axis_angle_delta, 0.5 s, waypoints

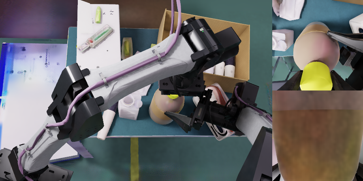R 298 -81 128, 8 98 -18, -100 8 1, 83. L 300 -66 185, 1 -1 -100, 28 -96 1, 33. Camera 4 0 863, 36 4 -93, 31 -95 8

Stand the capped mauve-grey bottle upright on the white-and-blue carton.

right position: -0.1 0.0 0.0; rotation: -0.41 -0.87 0.27 0.2; gripper: 4.2
left position: -0.3 0.2 -1.4; rotation: 0.04 0.04 -1.00 42.2; gripper: 2.7
